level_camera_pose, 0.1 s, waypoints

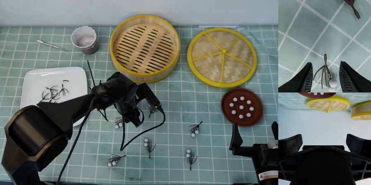R 297 688 178, 2 27 96, -100 3 1, 99. L -62 817 260, -1 100 -1, 54 0 -84, 33. Camera 855, -3 92 38, 100 3 0
R574672294502527596400503501099 L484704315499600499554500416033

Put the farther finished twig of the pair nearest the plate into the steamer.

L484710315499600500556500417027
